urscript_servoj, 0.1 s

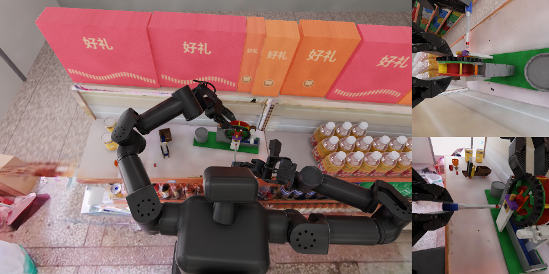R joints -130 -87 137 -155 -157 5 -35, 291 -59 105, 31 66 -68, -5 -70 -71, 18. L joints -91 32 -68 -97 -134 -56 59, 479 -38 175, -5 -68 -73, 100 -7 -1, 42. Camera -167 46 1088, 53 3 -85, 8 -100 1
servoj([-2.2664, -1.5257, 2.3859, -2.7137, -2.7409, 0.0899, -0.6087]) # right
rq_move(211) # right
servoj([-1.5833, 0.5663, -1.1919, -1.6917, -2.3366, -0.9781, 1.0278]) # left
rq_move(152) # left

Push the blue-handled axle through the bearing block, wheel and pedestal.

rq_move(244) # right
servoj([-1.5759, 0.5699, -1.1932, -1.6946, -2.3373, -0.9755, 1.0221]) # left
rq_move(179) # left
